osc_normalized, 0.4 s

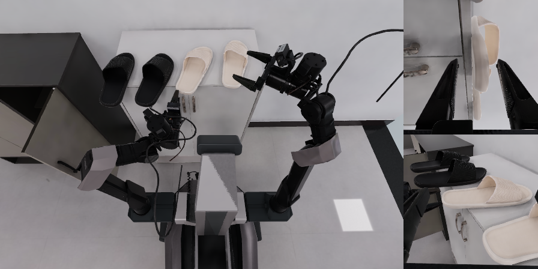R 303 -84 633, 48 87 6, 87 -48 0, 106. L 296 133 488, 99 -10 0, 0 0 100, 40. Camera -166 48 1080, 46 0 -89, -1 -100 0

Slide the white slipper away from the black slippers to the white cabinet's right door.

[0.000, 0.000, 0.000, 0.000, 0.000, 0.000, -1.00, 0.123, -0.121, -0.014, 0.006, 0.001, 0.104, 0.27]
